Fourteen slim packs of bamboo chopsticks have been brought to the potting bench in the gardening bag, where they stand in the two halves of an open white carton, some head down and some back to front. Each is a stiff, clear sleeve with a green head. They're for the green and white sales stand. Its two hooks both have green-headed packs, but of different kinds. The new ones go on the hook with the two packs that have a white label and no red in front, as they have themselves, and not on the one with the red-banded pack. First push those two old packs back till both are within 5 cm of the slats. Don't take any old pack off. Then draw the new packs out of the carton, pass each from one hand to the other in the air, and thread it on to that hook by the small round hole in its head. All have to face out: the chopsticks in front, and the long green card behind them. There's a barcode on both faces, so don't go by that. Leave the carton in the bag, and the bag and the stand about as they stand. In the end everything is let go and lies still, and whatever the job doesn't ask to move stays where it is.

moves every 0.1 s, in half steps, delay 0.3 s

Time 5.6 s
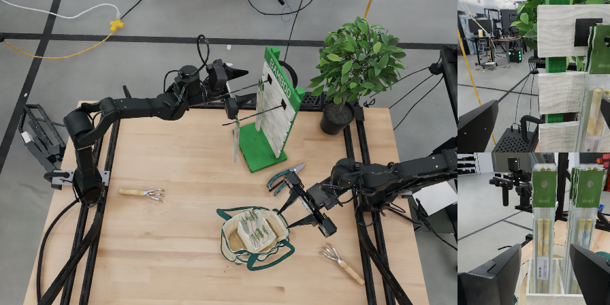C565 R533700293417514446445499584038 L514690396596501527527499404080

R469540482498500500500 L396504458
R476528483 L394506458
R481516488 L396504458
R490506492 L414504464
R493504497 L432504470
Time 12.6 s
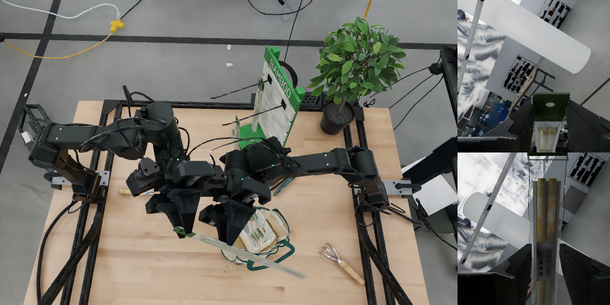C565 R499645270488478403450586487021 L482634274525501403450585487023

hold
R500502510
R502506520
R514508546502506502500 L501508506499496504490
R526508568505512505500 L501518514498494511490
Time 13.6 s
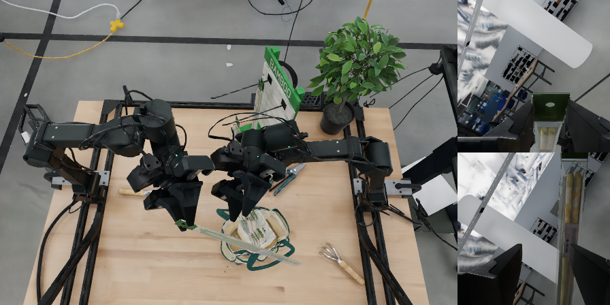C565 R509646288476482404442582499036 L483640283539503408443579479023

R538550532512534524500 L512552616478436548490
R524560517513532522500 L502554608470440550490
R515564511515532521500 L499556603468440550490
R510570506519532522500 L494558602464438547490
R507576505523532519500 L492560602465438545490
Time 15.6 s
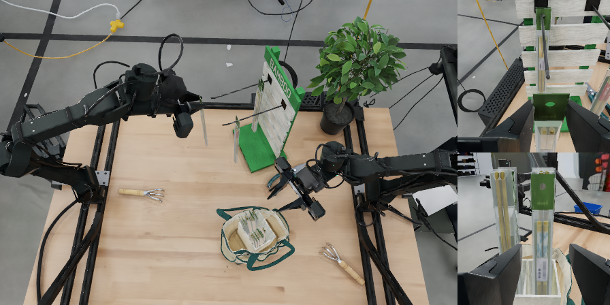C565 R528698303417514446445500584036 L481678371583545533537500407023

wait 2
R495508497 L504500501
R490516494 L509500504
R478536486 L516498507
R471550480 L522498507498498500490
R469548480 L522496507
R471540480 L521498510
R476526485 L516502507
R481516488 L513504505
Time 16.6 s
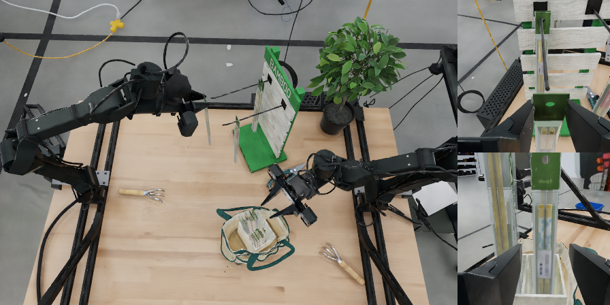C565 R523707300417514445445500583036 L485677372583545533538499407023

R487506495 L511504504
R493502495 L509506504
L507502503
L505502503
hold
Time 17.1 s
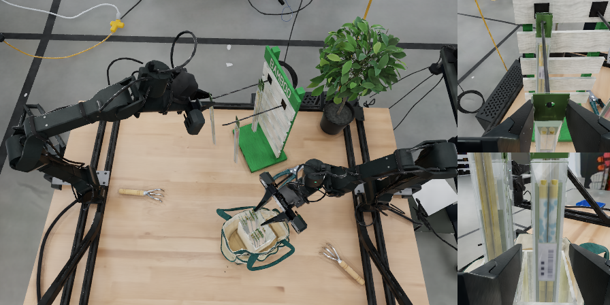C565 R519711297417514445445500583036 L488678374583546533538499407023

hold
hold
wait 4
R500502500500500500477 L502502500
R500500500500500500477 L505502503
R500500500500500500486 L512504506
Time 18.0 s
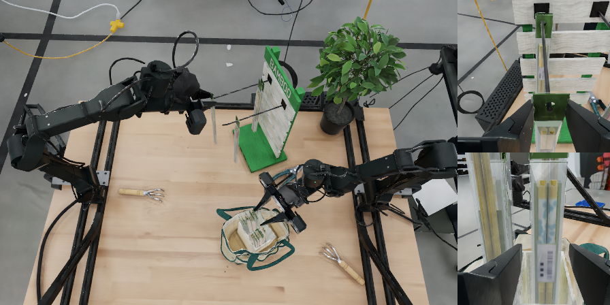C565 R519711297417514446445500584036 L488678374583546533538499407023

R500500500500500500493 L518502508
R500496500500502500493 L516502507498500500523
R500488498500500500493 L513500505498500500523
R500458498 L507500503500500500517
R498430498 L504498501
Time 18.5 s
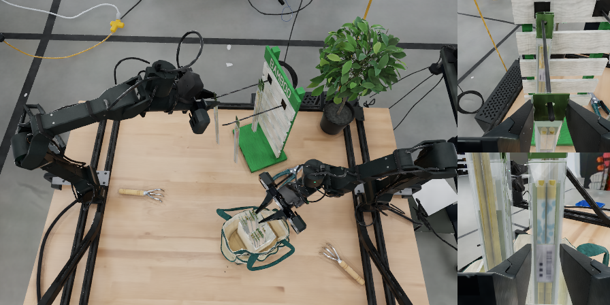C565 R519710297417514446445500584021 L491680375582546533538499407028

R497398497 L498500500
R497378497 L493498497
R499358496 L471496488
R501356496 L452496480
R508366500495498495490 L445488467502506498500
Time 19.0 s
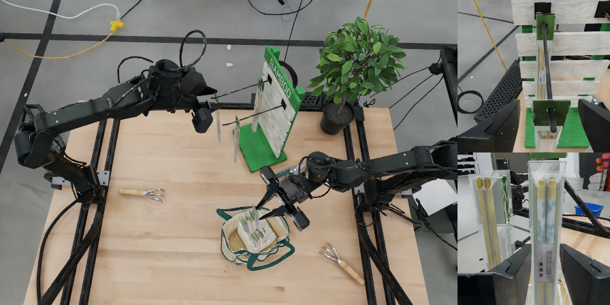C565 R517691297417514446445500584021 L492680375582546533538499407044

R513380501492494490490 L450482458506514499500
R519414492476480477490 L467470436515534495500
R525442482463468465490 L486458419523552491500
R510464465454460459490 L505448403529564485500
R495468452450458462490 L511440393532570480500
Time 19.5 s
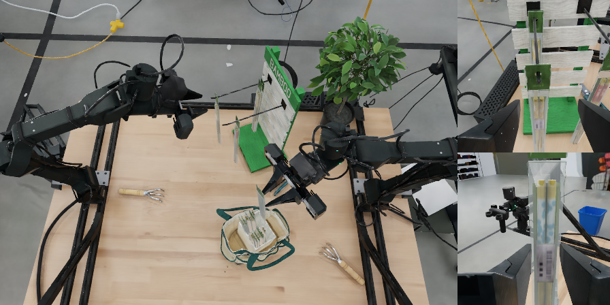C565 R519660296421515441442510581021 L480676367586543526528502404044

R478472450453460465490 L511438387533572474500
R469474456456462469490 L507436386534574470500
R466474457461464472490 L504436382533572466500
R464476459465466473490 L502438383531572466500
R465478463470470474490 L496440382528572463500
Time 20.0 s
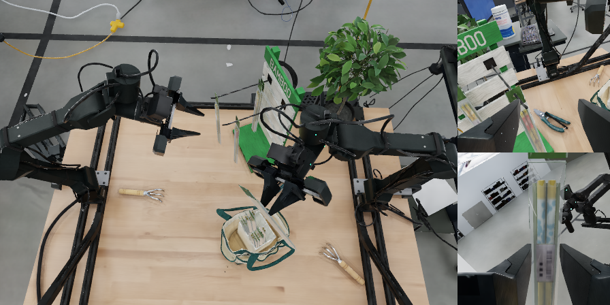C565 R516652286450506414431558544021 L484661340594525478472528408045

R464478467472472476490 L490440383526572461500
R466478467477472479490 L482442383523570458500
R464482467479474480490 L478444384521570456500
R467486471482476484490 L473446389518568455500
R469488472482476486490 L470450396517566455500
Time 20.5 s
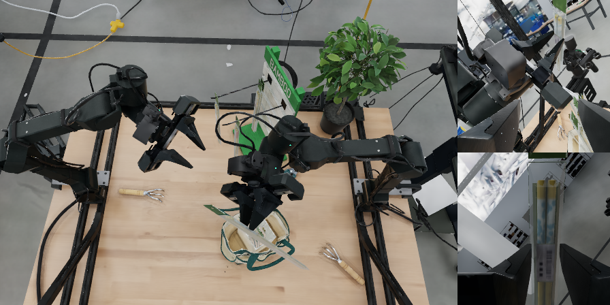C565 R506646276475488404441581505021 L483644307565506424440565453045

R479492478488482491490 L474462420510550465500
R486496485491488496490 L479474443506536474500
R492498494496494499490 L492488475503516487500
R497500497 L496494493501504496500
hold
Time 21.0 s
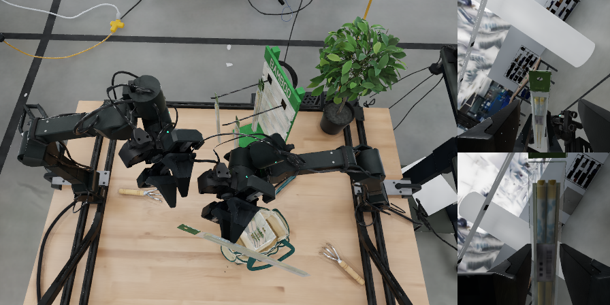C565 R500645270488479403449585488021 L478634287528500404448584485045

hold
hold
hold
L504502491
L509504484
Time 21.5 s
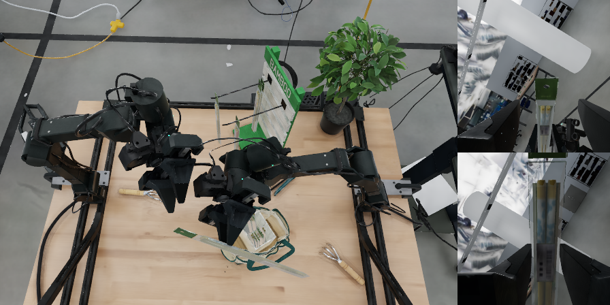C565 R499645270489478403450586486021 L478633286526500403450585487045

L515502466502500500491
L522504452502498500491
L522506452502498500494
L519504459
L512502473
L504500483
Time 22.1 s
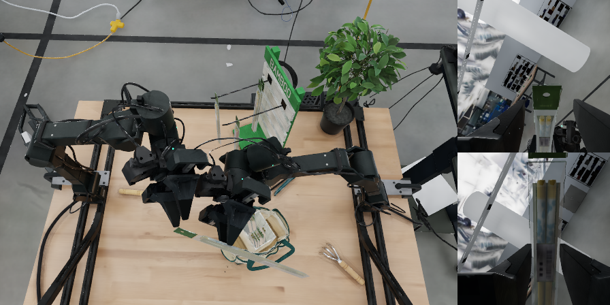C565 R499645270489478403450586486021 L481635277527501404450585487037

L503498493500500500476
L502498498500500500476
R500500500500500500516 L500500500500500500485
R500498502500500500516 L500502500500500500490
R500498500500500500512 L502502500500500500490
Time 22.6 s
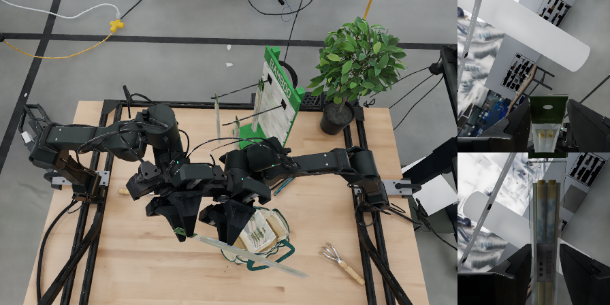C565 R499645270489478403450586486023 L483635273526502404450585488023

L500500500500500500490
R501502506
R500502510
R508506533502504500500 L501506504501498504490
R514508552502506500500 L501510506501496506490
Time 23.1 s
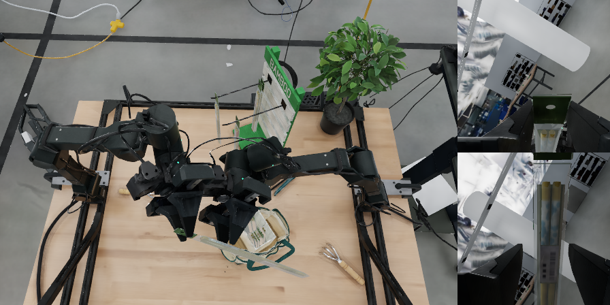C565 R499645270489478403449585486035 L483635273526502404449585488023

R536512576507518505500 L507522531499484513490
R556508586510526508500 L515534556497472521490
R569514579511534514500 L525542591493454532490
R572522566510538516500 L527546611492444537490
R565536541511538520500 L523550620485438544490
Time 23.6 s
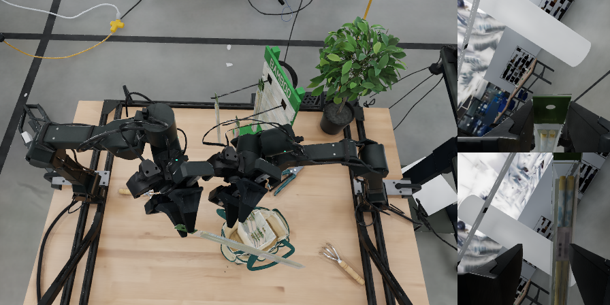C565 R507646285478481404445584496035 L484639279536504407444581482023

R547548528508538519500 L516554617480438550490
R533554509511534520500 L507556611473438551490
R525560501513534520500 L500558609471438552490
R519566492519532520500 L494556608468438548490
R513574487521534520500 L489556607465438545490
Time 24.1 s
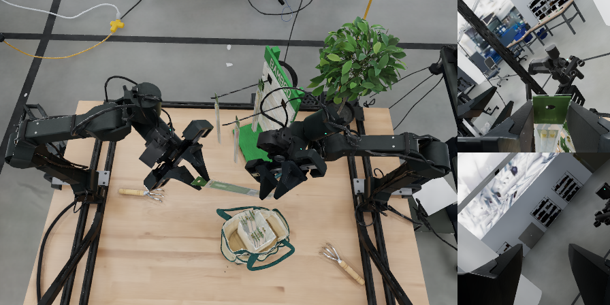C565 R522656295450484415435571525035 L488654311577518439439548436023

R511582487529534520500 L488556609466434539490
R512586491537534520500 L487556616467430534490
R516592496548532520500 L485548624473426527490
R518596500554532521500 L484546631476424520490
R523596503557526518500 L489540634484426512490
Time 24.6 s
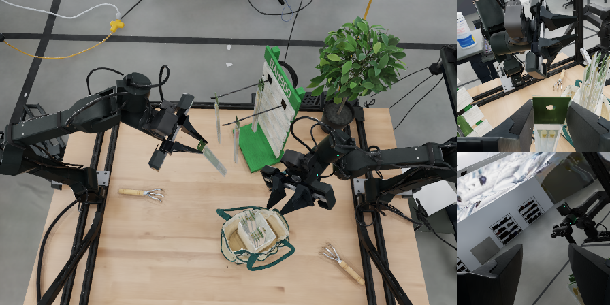C565 R526673292432491428434551556035 L485667336591535478472511405023

R526596504559522515500 L492536629487430507490
R520570506548516512500 L496526599493448504490
R515550505534510507500 L499516570496464501490
R507524505517506502500 L501508533500484500490
R502510502506502501500 L500504510
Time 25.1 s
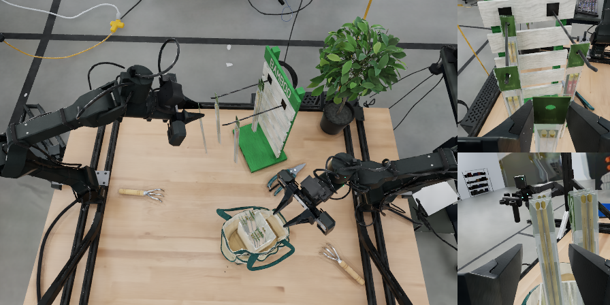C565 R532695293418511444444506583035 L481676367585545527531498405023

hold
hold
hold
hold
R495510497 L505502503
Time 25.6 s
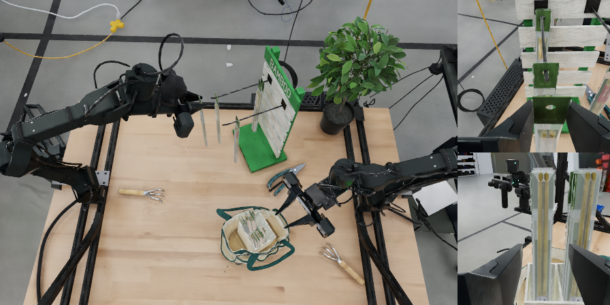C565 R532698293417514446446500584035 L481677371583545533537499407023

R488518494 L509500502
R478536486 L516496507
R471548482 L521498512
R469550480 L523500511
R469542482 L521502510
R474528485 L516502507
R481514488 L513502505
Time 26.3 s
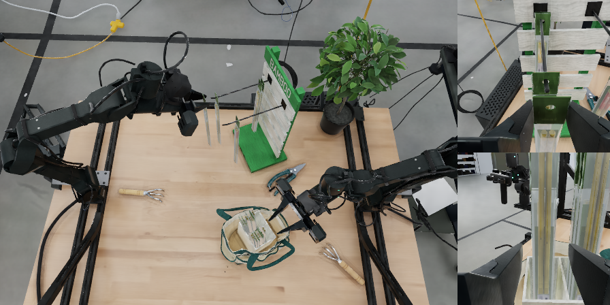C565 R528707290417514446445500584035 L485677372583545533537499407023

R488502492 L512504506
R493500495 L509504504
L507504503
L504500501
hold
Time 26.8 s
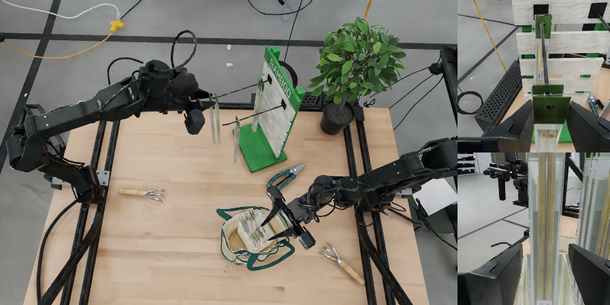C565 R523711287417514446446500584035 L488678374583545532537499407023

hold
hold
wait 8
R500500500500500500478 L504502501
R500500500500500500478 L507502503
R500500500500500500486 L512502506
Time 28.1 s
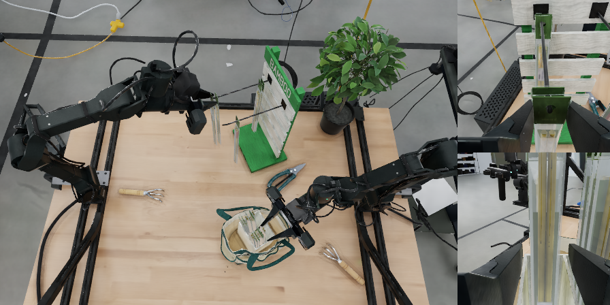C565 R523711287417514446446500584035 L489678374583545532537499407023

R500502500500500500493 L516504507
R500494500500500500493 L514502509498498500523
R500488500500500500493 L512500508500498500523
R500458498 L507500503500500500517
R498430498
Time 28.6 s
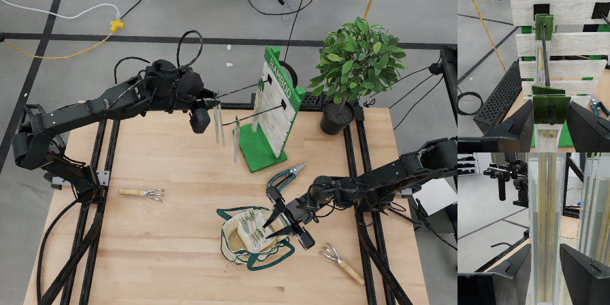C565 R523711287417514446446500584022 L491679375583546532537499407028

R497398497 L498500498
R498378498 L493498497
R498360498 L471496488
R500356498 L450496480
R510368500505496503490 L445490467502506500500
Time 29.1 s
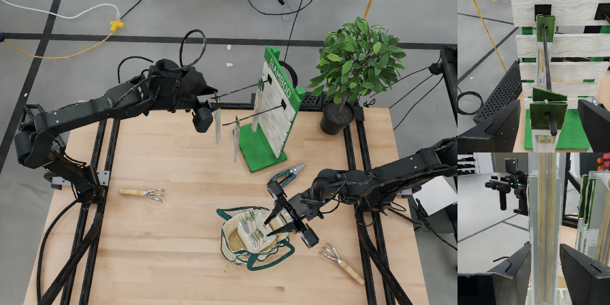C565 R522688286417514446446500584022 L491679375583546533538498407044

R521380501512494506490 L449484456506514499500
R534422507529488518490 L474468432517534494500
R545454510543484529490 L497454413524552490500
R534478513553482543490 L516442398531566485500
R521480512556484555490 L525438394532570480500
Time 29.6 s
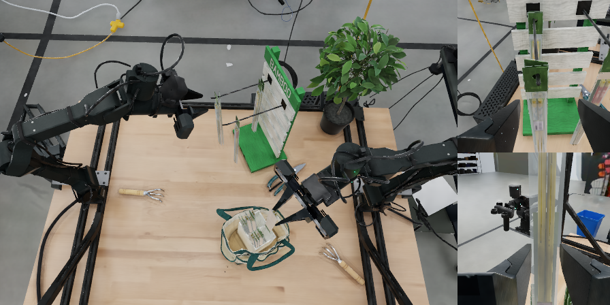C565 R525661287418515444443491581021 L481675366587543526528502404044

R508484500553480562490 L529438391535570476500
R502480489547476563490 L525438392535568472500
R500478471537470563490 L520440389534568468500
R501478459531466563490 L515438384533570466500
R502478452524464562490 L510440383532570462500
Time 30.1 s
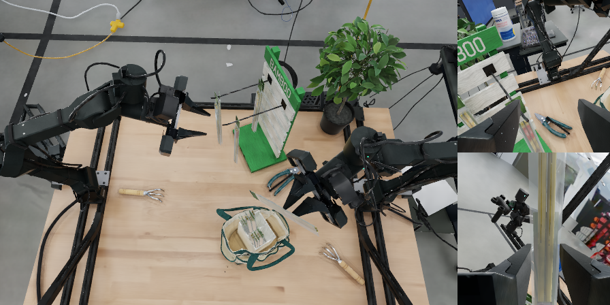C565 R530655288424505435449432553021 L488660340595525479472529408044

R503474450520462563490 L507442384532568458500
R503474450518462563490 L500442383528566453500
R505474450518464563490 L496440384526564451500
R506476454517468566490 L491442389523562450500
R506480456515470568490 L488444392521560446500
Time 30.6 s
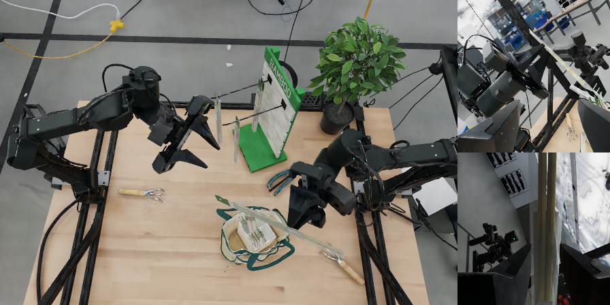C565 R529649275455485412487403523021 L492643307568505427444568452044

R507486466511476557490 L487456415514548454500
R505488476508484543490 L486468438510536465500
R505494487505492521490 L493484469506518482500
R501498494502496510490 L495492489502508491500
hold
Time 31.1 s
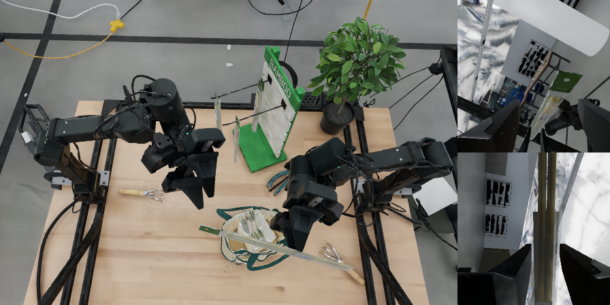C565 R531645267483480403529405514021 L490631285532497405461591484044

hold
hold
hold
hold
hold
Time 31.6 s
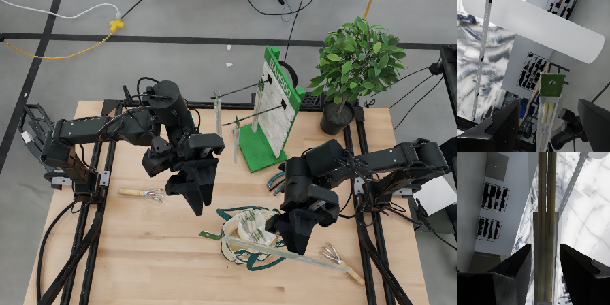C565 R530645266485480403532406514021 L490631284530497405462591485044

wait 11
L504502491500498498491
L506502480500498498491
L510504461501498494494
L516508451501496494500
L516506451501496494500
L515504460
L510502473500500498476
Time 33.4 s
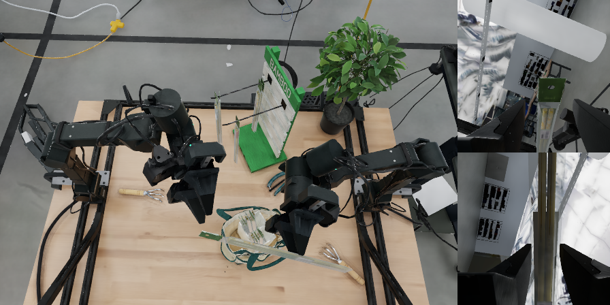C565 R531645266485480403532406514021 L492632278532496405466593485036

L507500484500500498476
L503500493500500500486
L502500498500500500490
R500498502500502500516 L500500500500500500490
R500500502500502500516 L500500498500500500490
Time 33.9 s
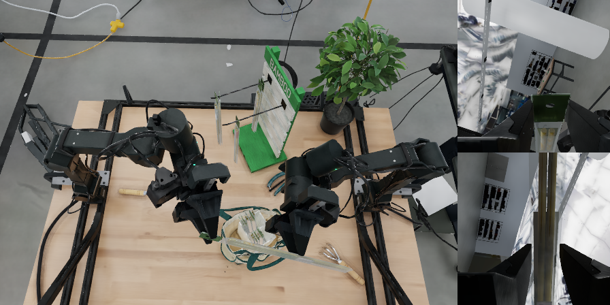C565 R531645266486480403532406514021 L494632272533496406468593484023

R500500502500500498513
R500500498
R501502506
R501504512
R504512534501502494500 L499506504500500508490
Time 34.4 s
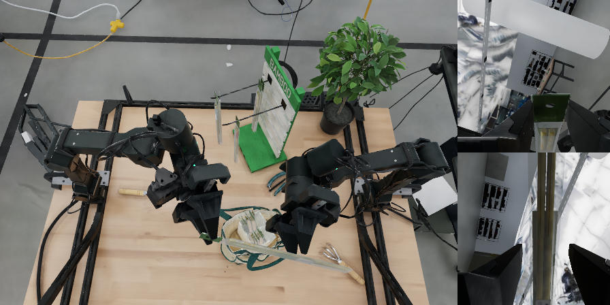C565 R531644266485480403531406514036 L494632271533496406468593484023

R508518552499504486500 L497510507497500515490
R507534568496510464500 L496524530492494537490
R510542572494514446500 L497538550490488554490
R508552562487516433500 L502544584484470563490
R508556552482516428500 L507544605482456564490
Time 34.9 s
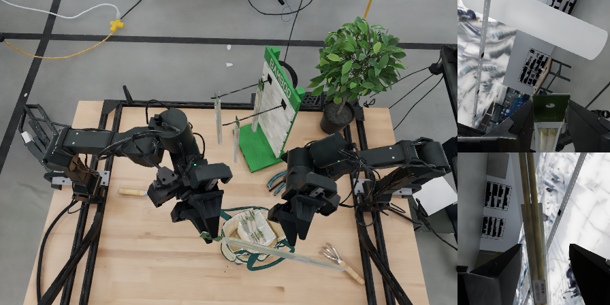C565 R532648276480481404523404515036 L494634274534497406457589482023

R503560538478516431500 L510544625480444558490
R497558533475518436500 L504542628481438551490
R494562526474518440500 L498546628478434548490
R490562527473518443500 L493552623474434547490
R489560523474520447500 L485560616469436546490
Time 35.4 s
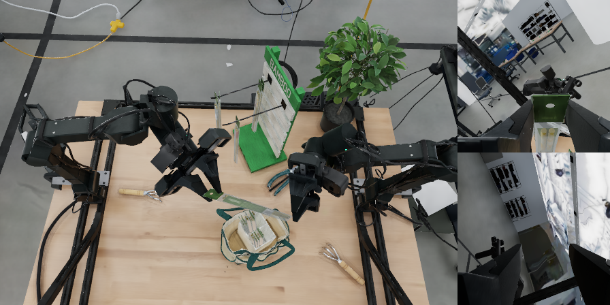C565 R533663289453486413464413533036 L494647305571511430435550442023

R488560521472520449500 L478564612467436546490
R486562522472522449500 L474564611466434540490
R486562522472522449500 L472562613467432536490
R485566524472524447500 L472558621474430529490
R485568524470526447500 L471554627481428523490
